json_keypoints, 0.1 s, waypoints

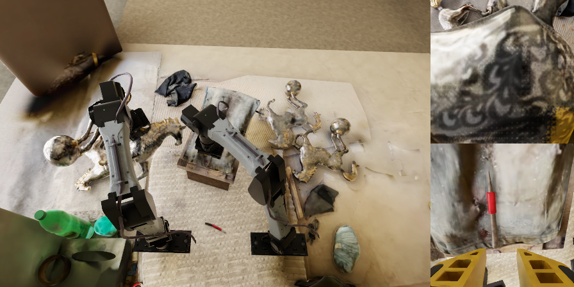R 289 44 297, 7 -9 -99, -30 -95 7, 26. L 334 340 390, 40 19 -90, 55 -83 8, 86. Camera -119 41 1095, 49 -1 -87, 2 -100 2
{"right": {"points": [280.1, 55.5, 416.0, 295.7, 66.2, 295.3, 281.5, 22.1, 298.5]}, "left": {"points": [285.2, 317.6, 497.7, 363.1, 295.9, 394.4, 304.5, 383.7, 386.1]}}

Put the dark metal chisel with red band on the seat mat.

{"right": {"points": [282.2, 53.0, 420.3, 303.5, 67.7, 300.9, 289.1, 24.4, 301.7]}, "left": {"points": [284.8, 317.7, 497.5, 351.6, 312.8, 392.8, 316.0, 366.8, 387.7]}}
